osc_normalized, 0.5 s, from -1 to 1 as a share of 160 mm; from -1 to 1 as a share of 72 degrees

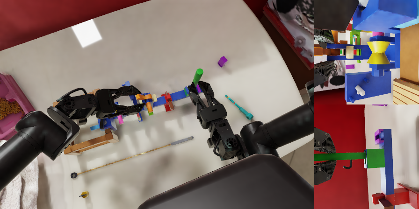R 377 -188 172, 96 -2 -29, 3 100 0, 14. L 387 8 170, -2 -86 -51, 100 -3 0, 34. Camera 168 29 942, 23 -8 -97, -33 -94 0

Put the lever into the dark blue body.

[-0.001, 0.126, -0.025, -0.203, 0.006, 0.004, 1.00, 0.000, 0.000, 0.000, 0.000, 0.000, 0.000, 1.00]
